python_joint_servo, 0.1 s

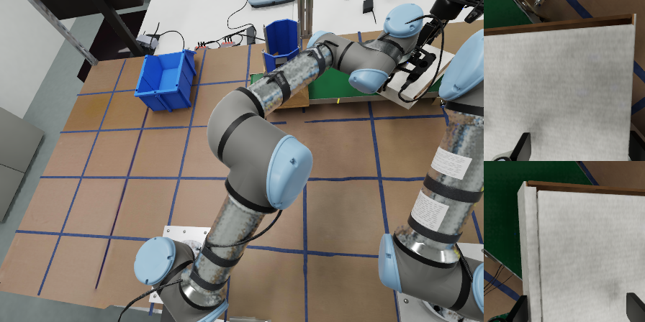R joints 75 -44 51 -80 -81 -242, 727 -385 139, -26 25 -93, -69 63 36, 88. L joints -129 -143 -53 -53 91 95, 630 -293 130, 26 -25 -93, -68 63 -36, 88. Camera -2 2 859, 40 24 -89, 9 -97 -22
right.servo_j([1.317, -0.774, 0.897, -1.390, -1.418, -4.231])
right.gripper.move(0.088)
left.servo_j([-2.252, -2.493, -0.921, -0.924, 1.581, 1.652])
left.gripper.move(0.088)

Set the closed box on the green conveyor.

right.servo_j([1.318, -0.766, 0.892, -1.380, -1.416, -4.232])
right.gripper.move(0.087)
left.servo_j([-2.252, -2.499, -0.907, -0.918, 1.581, 1.652])
left.gripper.move(0.087)
